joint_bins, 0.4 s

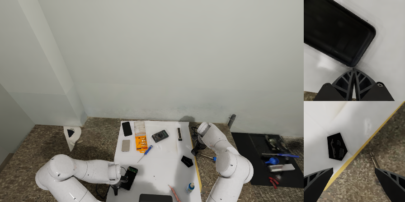R joints 43 -68 -82 -79 95 39 46, 475 -301 134, 1 0 -100, 71 -70 1, 79. L joints 126 46 -94 -135 -75 35 -9, 239 246 14, 0 0 -100, -97 -26 0, 4. Camera -75 16 1179, 70 3 -71, 6 -100 2

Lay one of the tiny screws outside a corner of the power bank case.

128 128 128 128 128 128 128 254 128 128 128 128 128 128 128 62
